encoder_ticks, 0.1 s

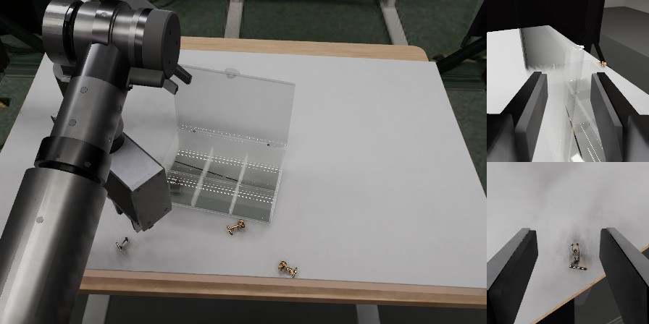R joints 156 -110 -136 -50 37 106 34, 424 47 53, 2 4 -100, 30 -95 -3, 32. L joints -112 -53 139 -101 -96 23 55, 558 177 143, 41 -88 -25, -89 -44 8, 23. Camera 380 -334 585, 32 56 -76, 88 -48 2
3826,792,497,1483,2467,3252,2437,32,779,1445,3633,898,951,2309,2669,23

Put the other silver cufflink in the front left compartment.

3795,809,469,1427,2480,3282,2519,32,780,1446,3634,895,952,2307,2667,22
